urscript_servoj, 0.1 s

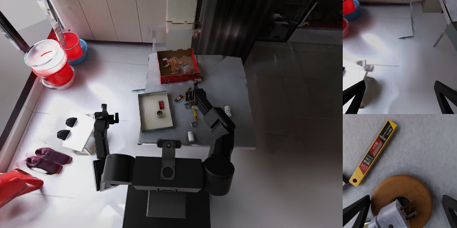R joints -56 15 62 -50 -57 -24 60, 632 -164 24, 36 2 -93, 8 -100 1, 100. L joints 2 -23 20 102 26 -13 -59, 432 408 100, 78 3 -62, 2 -100 -3, 99. Camera -160 -11 1255, 47 1 -88, 4 -100 1
servoj([-0.9729, 0.2684, 1.0759, -0.8664, -0.9973, -0.4141, 1.0433]) # right
rq_move(1) # right
servoj([0.0281, -0.4019, 0.3508, 1.7736, 0.4475, -0.2261, -1.0242]) # left
rq_move(2) # left

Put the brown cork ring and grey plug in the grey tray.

servoj([-0.9616, 0.2520, 1.0783, -0.8434, -1.0037, -0.3994, 1.0366]) # right
rq_move(3) # left
